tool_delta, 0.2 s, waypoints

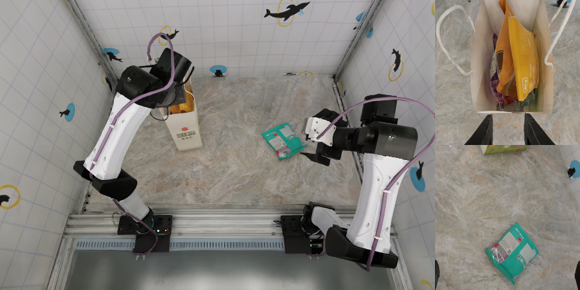R 240 595 354, -52 69 49, 26 -42 87, 96. L -167 562 495, -11 75 65, 98 -1 18, 22. Camera 943, -3 87 49, 100 3 0

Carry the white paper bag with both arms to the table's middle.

R501503502500500501501 L501501502499499500501
